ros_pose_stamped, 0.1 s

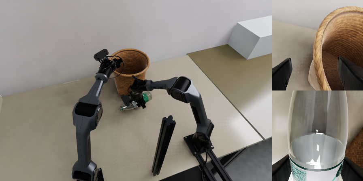R 368 -72 55, 27 -12 -95, 95 19 25, 65. L 507 54 261, 73 -13 -67, 12 -94 31, 65. Camera -294 176 948, 63 -23 -75, -33 -94 1
right_pose: {position: {x: 0.3680, y: -0.0724, z: 0.0547}, orientation: {x: 0.634, y: 0.758, z: 0.041, w: 0.146}}
right_gripper: {position: 0.0653}
left_pose: {position: {x: 0.5067, y: 0.0537, z: 0.2611}, orientation: {x: 0.907, y: 0.116, z: 0.386, w: 0.123}}
left_gripper: {position: 0.0655}

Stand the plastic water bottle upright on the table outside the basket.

right_pose: {position: {x: 0.3666, y: -0.0711, z: 0.0667}, orientation: {x: 0.633, y: 0.759, z: 0.042, w: 0.144}}
right_gripper: {position: 0.0583}
left_gripper: {position: 0.0652}
